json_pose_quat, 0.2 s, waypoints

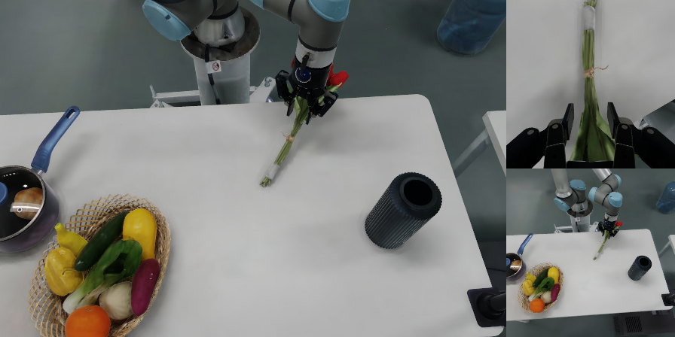R 254 339 96, 14 -1 -99, -12 -99 -1, 46. Camera 796 459 858, -43 -19 -88, -41 91 1
{"arm": {"position": [0.254, 0.339, 0.096], "rotation": [0.001, 0.996, -0.059, 0.068], "gripper": 0.046}}

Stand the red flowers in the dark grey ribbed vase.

{"arm": {"position": [0.255, 0.339, 0.089], "rotation": [0.002, 0.996, -0.059, 0.068]}}
